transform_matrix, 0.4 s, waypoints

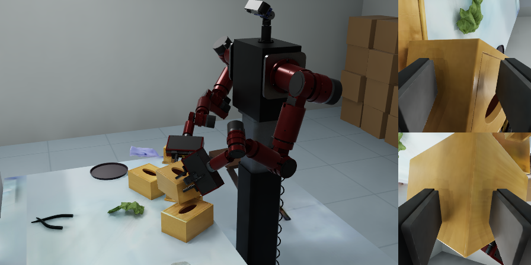R 452 178 161, 43 79 -44, -88 48 1, 36. L 499 356 176, 47 -63 -62, 36 -51 78, 44. Camera 940 1743 901, -32 -88 -34, -94 34 0
right matrix: -0.222 -0.878 0.425 0.452 -0.386 0.479 0.788 0.178 -0.896 0.011 -0.445 0.161; gripper: 0.036
left matrix: 0.809 0.358 0.467 0.499 0.588 -0.510 -0.628 0.356 0.013 0.783 -0.622 0.176; gripper: 0.044

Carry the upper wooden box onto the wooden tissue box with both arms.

right matrix: -0.213 -0.881 0.424 0.443 -0.388 0.474 0.791 0.193 -0.897 0.004 -0.442 0.160; gripper: 0.035
left matrix: 0.809 0.361 0.463 0.492 0.587 -0.505 -0.633 0.368 0.005 0.784 -0.620 0.174; gripper: 0.042
